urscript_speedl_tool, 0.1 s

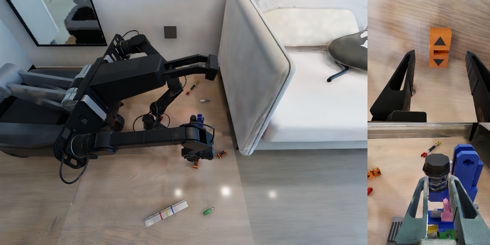R 56 772 582, 5 1 100, 100 0 -5, 21. L -179 911 573, -3 100 -1, -96 -3 -27, 50. Camera 980, 1 79 61, 100 -1 0

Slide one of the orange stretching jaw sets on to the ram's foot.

speedl(in_tool([0.000, 0.000, 0.000, 0.00, 0.00, 0.00]), a=5) # right
rq_move(205) # right
speedl(in_tool([0.009, 0.011, 0.089, 0.00, 0.00, 0.00]), a=5) # left
rq_move(128) # left
